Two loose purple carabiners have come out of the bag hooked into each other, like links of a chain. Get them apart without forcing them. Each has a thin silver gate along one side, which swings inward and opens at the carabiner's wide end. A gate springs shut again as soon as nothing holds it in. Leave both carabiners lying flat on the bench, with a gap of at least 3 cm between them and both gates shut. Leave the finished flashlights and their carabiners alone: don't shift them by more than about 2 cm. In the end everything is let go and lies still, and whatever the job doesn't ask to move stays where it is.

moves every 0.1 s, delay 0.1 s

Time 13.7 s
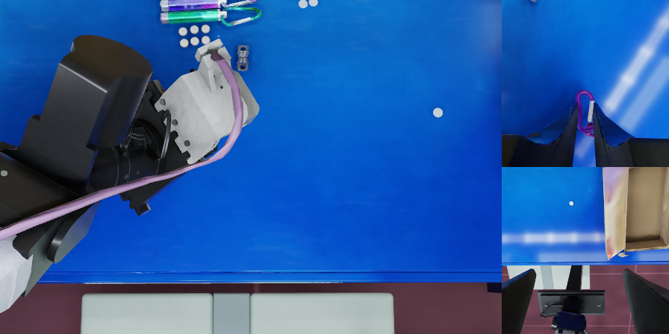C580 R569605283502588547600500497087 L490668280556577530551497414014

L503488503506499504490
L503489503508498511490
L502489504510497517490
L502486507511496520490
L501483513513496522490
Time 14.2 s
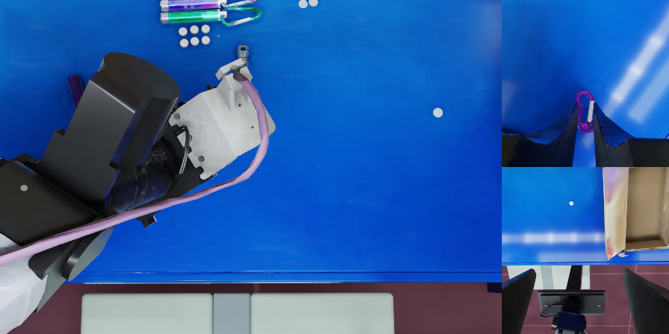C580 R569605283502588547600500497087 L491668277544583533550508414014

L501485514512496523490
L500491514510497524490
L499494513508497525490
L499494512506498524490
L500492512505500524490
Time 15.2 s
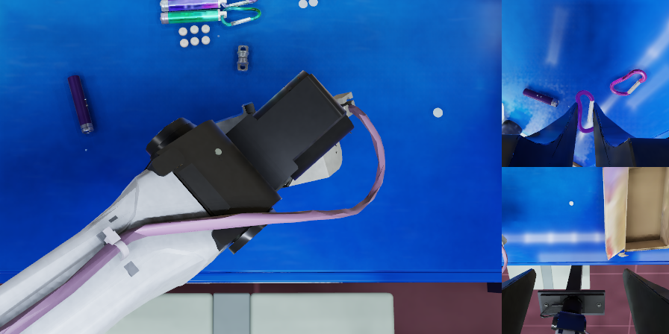C580 R569605283502588547600500497087 L489666279489595531530533411014

L507496510493500517490
L508497509493500516490
L508498508493500517490
L508498507497501511490
L508500508502501505490
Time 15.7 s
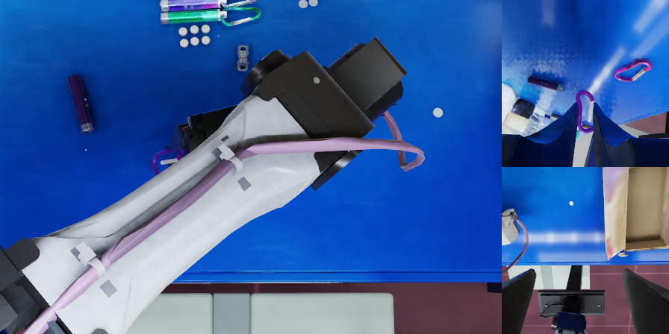C580 R569605283502588547600500497087 L489665280468593517524525406014

L506497506504501502490
L506496505504501502490
L505496505503501502490
L505496505503501502490
L505497504503501502490
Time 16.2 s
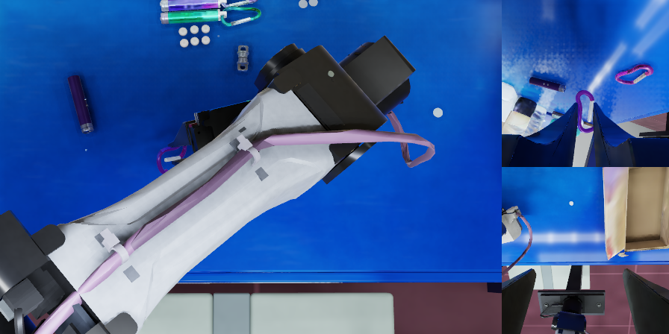C580 R569605283502588547600500497087 L490665280466593517524526406014

L505498504503501502490
L505498504502501502490
L505498504502501502490
L505498504503502502490
L504498504503502502490
L504498504502501502490
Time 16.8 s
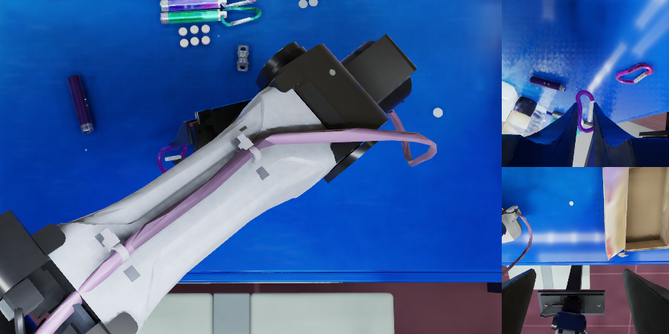C580 R569605283502588547600500497087 L490665280466592517524526406014

L504498504502501502490
L504498504502501501490
L505499504503501501490
L505499504502502501490
L504499503502501502490
L504498503502501502490
L505499504503501501490
L505499504502501501490
L504499504502501502490
L504499504502501501490
L504499504502502501490
L505499503502502501490
L503497509502499494490
L501496515502497487490
L499495517501496481490
L494491516500496478490
L495490513500497477490
L498493510499497476490
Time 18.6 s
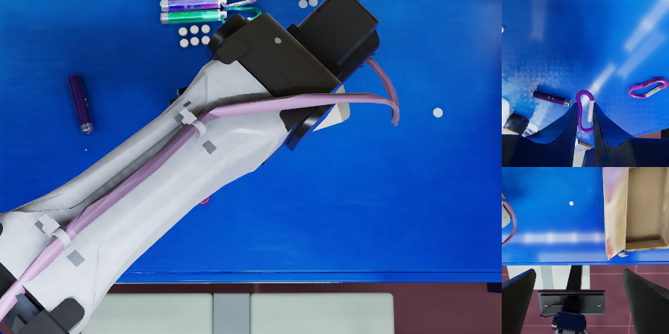C580 R569605283502588547600500497087 L489666287486598517536521409014

L499498507499498476490
L500501506498498476490
L500502504498498476490
L502502504499498475490
L502504502499498475490
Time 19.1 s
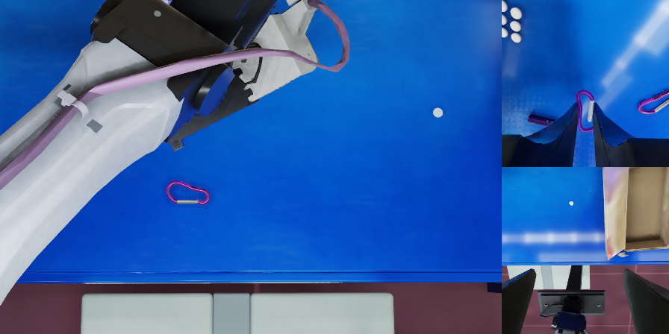C580 R569605283502588547600500497087 L488670292515598516548507413014

L503505501499498475490
L504501499498499482490
L505500497498501486490
L507499499501501489490
L505501499501501491490
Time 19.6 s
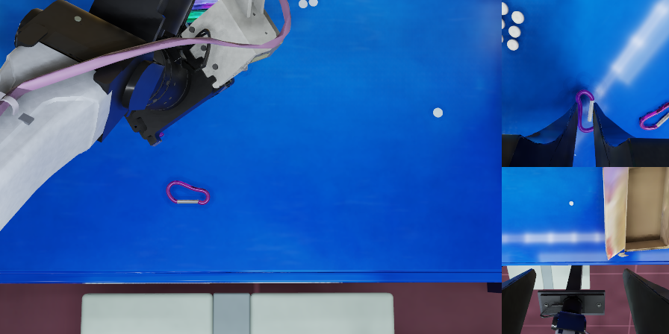C580 R569605283502588547600500497087 L487674292534593514552494415014

L503501500501500492490
L502500501501500492490
L501501501501500493490
L501500500501500494490
L501500499501500496490
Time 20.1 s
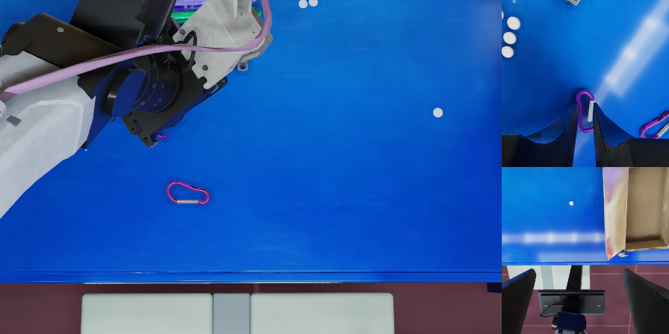C580 R569605283502588547600500497087 L488676292542589515552489415014

hold
hold
hold
L499500498
hold
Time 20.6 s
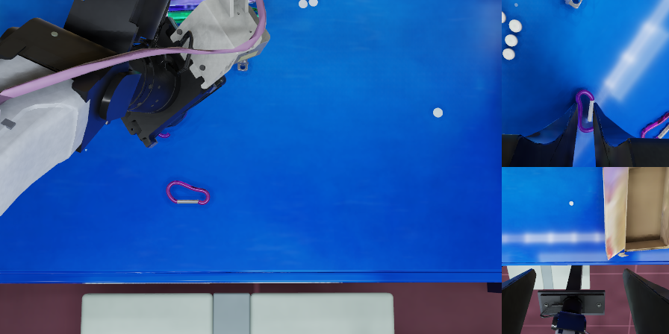C580 R569605283502588547600500497087 L489676293544588516552489415014

hold
hold
hold
L500500499499500500521
L500500499499500500521
L499500500500500501517
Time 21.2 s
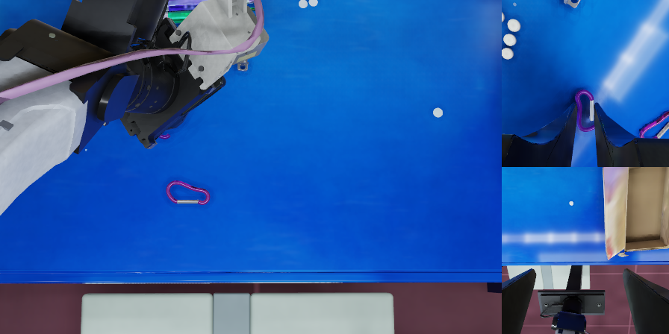C580 R569605283502588547600500497087 L489676292546588515552487415033

L498501501
L498501501
L498501501
L498486501500500502512
L498471501500500502511
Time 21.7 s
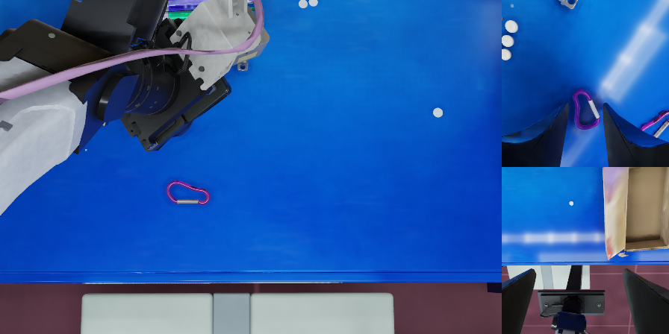C580 R569605283502588547600500497087 L489676291545588514552486415038

L499452506502500501540
L504434517508500499540
L506443521510500498528
L505463519510500498507
L503483513506500499500
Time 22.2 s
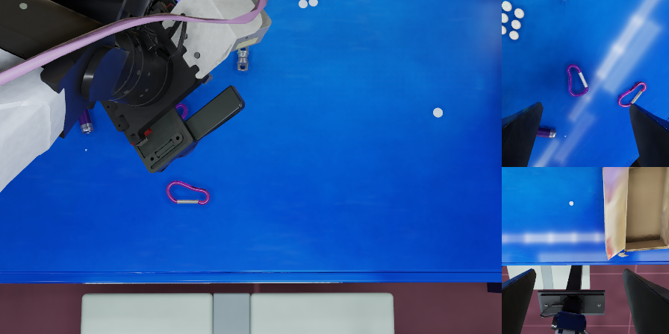C580 R569605283502588547600500497087 L488661290544589512552486416086

L502490509504500500500
L502490509504500500500
L502490509504500500500
L502490509504500500500
L502490509504500500500
L502490508503500500500
L502492506
L501496503
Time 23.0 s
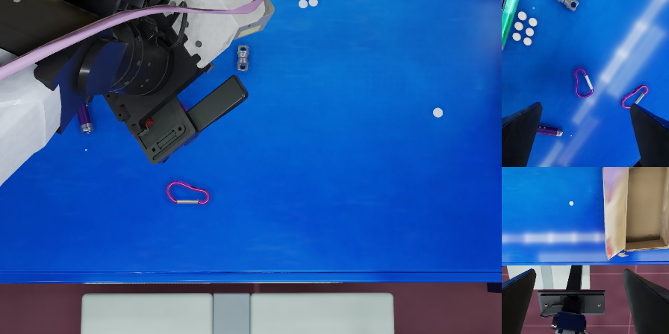C580 R569605283502588547600500497087 L488659292544589514552488416086

L501499501
L501499501
hold
hold
hold
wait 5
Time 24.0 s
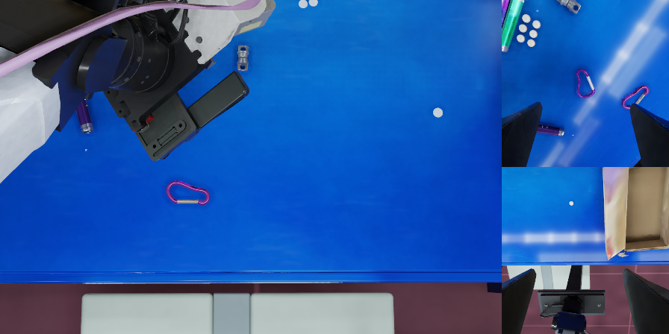C580 R569605283502588547600500497087 L488658292544588515552488416086

hold
hold
hold
hold
hold
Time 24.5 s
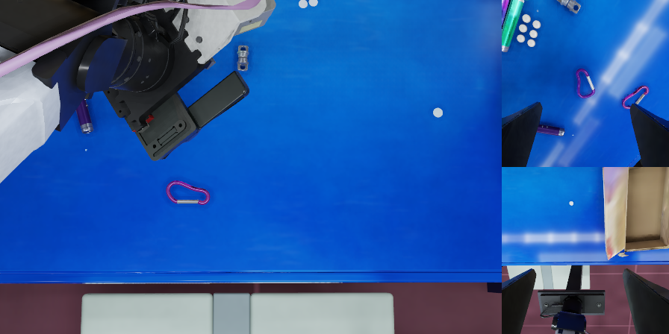C580 R569605283502588547600500497087 L488658292544588515552488416086

hold
hold
hold
hold
hold
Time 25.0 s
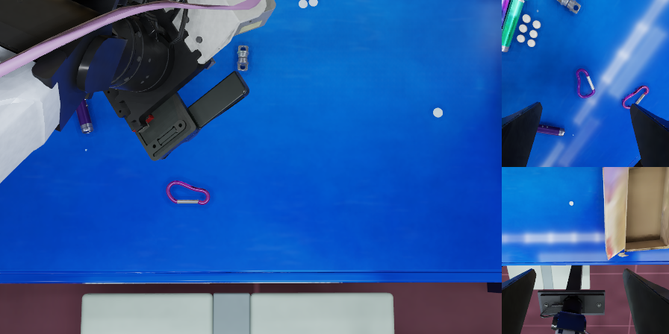C580 R569605283502588547600500497087 L488658293544588515552488416086

done
